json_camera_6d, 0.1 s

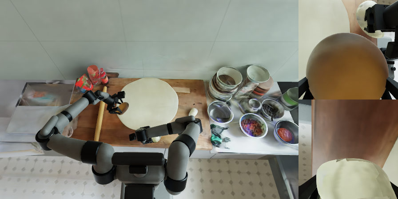R -9 258 1223, 16 38 91, -17 -90 40, 63. L -175 58 1132, 63 52 57, 1 73 -68, 74. Camera 1236, -1 -51 -86
{"right": {"position": [-0.009, 0.258, 1.223], "rotation": [-0.973, 0.218, 0.080, -0.168, -0.900, 0.402], "gripper": 0.063}, "left": {"position": [-0.175, 0.058, 1.132], "rotation": [0.773, -0.435, -0.462, 0.007, 0.734, -0.679], "gripper": 0.074}}

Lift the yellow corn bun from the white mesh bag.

{"right": {"position": [-0.016, 0.263, 1.231], "rotation": [-0.973, 0.219, 0.066, -0.177, -0.905, 0.387], "gripper": 0.061}, "left": {"position": [-0.135, 0.058, 1.125], "rotation": [0.729, -0.415, -0.544, -0.078, 0.740, -0.668], "gripper": 0.071}}
